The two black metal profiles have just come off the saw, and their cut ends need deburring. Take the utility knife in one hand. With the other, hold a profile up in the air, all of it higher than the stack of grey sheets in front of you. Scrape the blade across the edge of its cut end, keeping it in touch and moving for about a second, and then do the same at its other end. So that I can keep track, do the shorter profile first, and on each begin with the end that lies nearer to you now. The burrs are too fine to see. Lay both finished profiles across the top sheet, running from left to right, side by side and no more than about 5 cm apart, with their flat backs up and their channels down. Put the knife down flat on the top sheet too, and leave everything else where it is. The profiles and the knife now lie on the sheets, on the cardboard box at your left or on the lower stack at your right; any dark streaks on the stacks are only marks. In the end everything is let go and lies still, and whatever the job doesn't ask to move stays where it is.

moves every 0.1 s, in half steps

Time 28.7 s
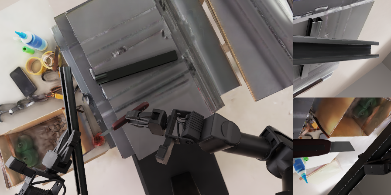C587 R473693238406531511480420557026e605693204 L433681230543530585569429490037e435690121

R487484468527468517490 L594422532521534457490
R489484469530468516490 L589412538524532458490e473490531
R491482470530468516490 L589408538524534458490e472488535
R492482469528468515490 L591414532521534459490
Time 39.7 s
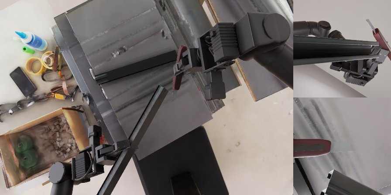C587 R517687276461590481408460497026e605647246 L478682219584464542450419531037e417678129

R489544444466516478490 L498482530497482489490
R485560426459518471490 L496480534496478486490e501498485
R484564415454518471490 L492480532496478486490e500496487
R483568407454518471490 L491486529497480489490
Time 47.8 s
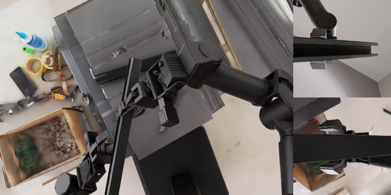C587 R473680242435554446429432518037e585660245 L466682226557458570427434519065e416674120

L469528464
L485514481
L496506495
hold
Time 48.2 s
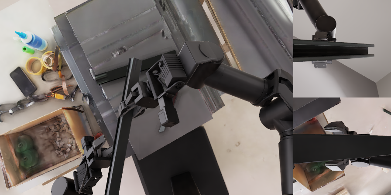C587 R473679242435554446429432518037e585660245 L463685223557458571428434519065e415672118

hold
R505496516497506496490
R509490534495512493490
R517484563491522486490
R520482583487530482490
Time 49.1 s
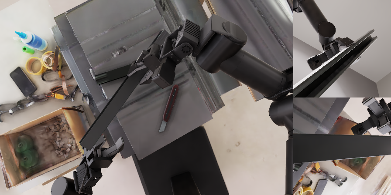C587 R480678272432563462429458557037e589654247 L463685223557458571428434519065e415672118

R518544600481546472490
R519556593481544472490
R515572587481544472490
R513586582482544470490
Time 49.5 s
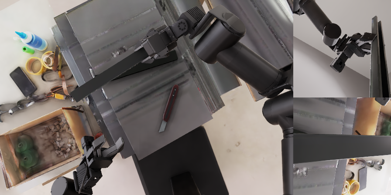C587 R485692294436573476450484585037e583653248 L463685223557458571428434519065e415672118

R510592566483540473490
R508590558485536476490
R505582539491524484490e439514491
R501572519494512490490e450516487
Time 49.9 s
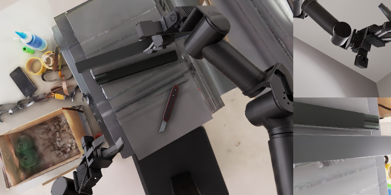C587 R487709305442580483469498595037e571654248 L463685223557458571428434519065e415672118

R496560503495504497490
R500554500
R501540498
R501530498
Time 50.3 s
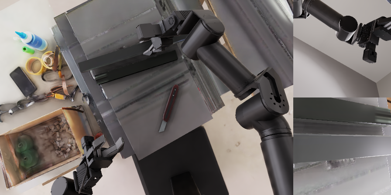C587 R486718305443580482470500595037e566656246 L463685223557458571428434519065e415672118

R500524500
R500524500
R501516498
R501508498
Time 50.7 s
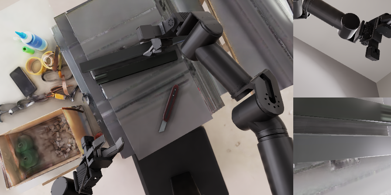C587 R486721305443580482470500595037e563656245 L463685223557458571428434519065e415672118

R501502498501500498514
R503502499501500498513
R502502501501500498510
R504504502
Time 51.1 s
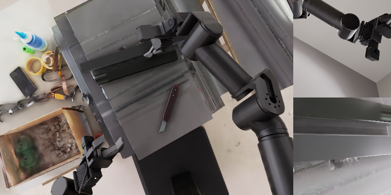C587 R486721305443580482471500596048e564656245 L463685223557458571428434519065e415672118

R501504498
hold
hold
R504496502
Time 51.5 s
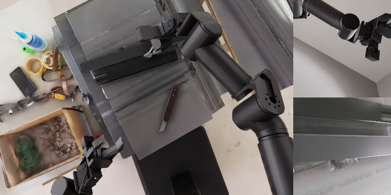C587 R486721305443580482470500596049e564656245 L463685223557458571428434519065e415672118

R502490501
R500490500
R498494499
hold
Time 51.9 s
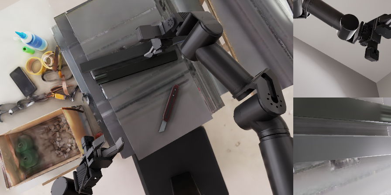C587 R487721305443581483471500596049e565656245 L463685223557458571428434519065e415672118

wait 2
R504482502
R507466504
R511446506
R511434506
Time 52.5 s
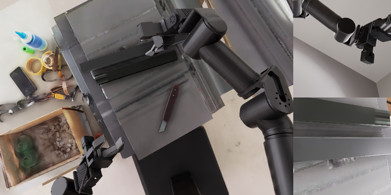C587 R488713305444581482471501596049e569654247 L463685223557458571428434519065e415672118

R510428507
R506426510
R501422512501500503527
R498418512501500503527
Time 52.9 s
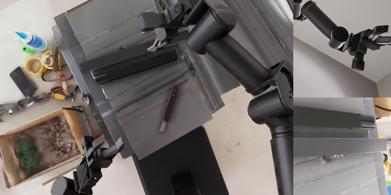C587 R490699307443581482471501596064e573650249 L463685223557458571428434519065e415672118

R497434510502500501517
R495450509
R496476503
R497492501
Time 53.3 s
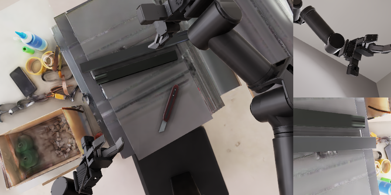C587 R490690308443581483471500596075e573646250 L463685223557458571428434519065e415672118

hold
hold
hold
hold
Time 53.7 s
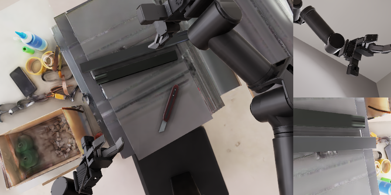C587 R490690308443581483471500596075e573646250 L463685223557458571428434519065e415672118

hold
hold
hold
hold
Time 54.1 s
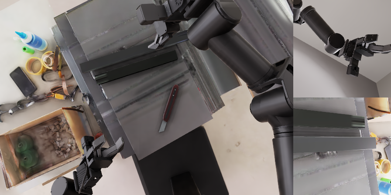C587 R489690308443581483471500596075e573646250 L463685223557458571428434519065e415672118

hold
hold
hold
hold
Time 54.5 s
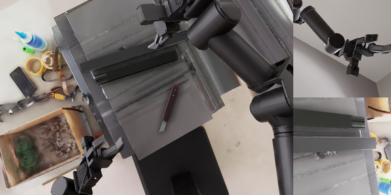C587 R489690308443581483471500596075e573646250 L463685223557458571428434519065e415672118

done
